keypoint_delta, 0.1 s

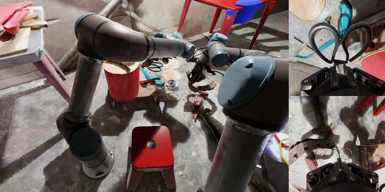R 298 604 671, -24 97 0, -97 -24 -2, 1. L -3 589 859, -65 73 19, -29 -1 -96, 27. Camera 733, 0 73 68, 100 0 0

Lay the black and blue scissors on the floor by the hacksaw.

R476575504495500499504502499 L402536544501495485475495434
